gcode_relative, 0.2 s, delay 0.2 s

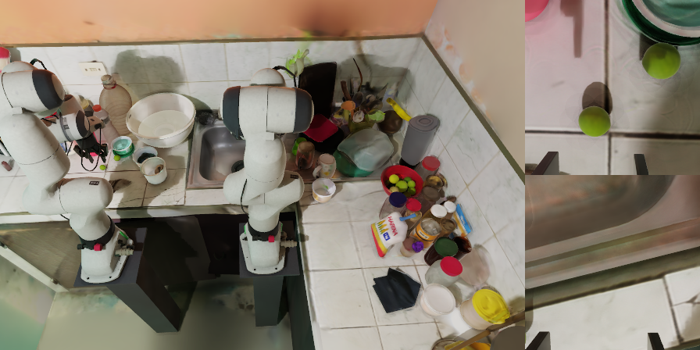R 287 -320 108, -17 3 -98, -25 -97 1, 66. L 407 437 80, -1 1 -100, 2 -100 -1, 52. Camera -599 -267 1189, 62 -3 -78, -5 -100 0

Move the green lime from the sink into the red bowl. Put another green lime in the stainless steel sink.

T1 G91 G1 X-3.9 Y20.3 Z-7.1 A0.2 B-0.1 C0.6 S65.9
T2 G91 G1 X-0.7 Y-0.4 Z-0.3 A0.0 B0.0 C0.0 S51.7
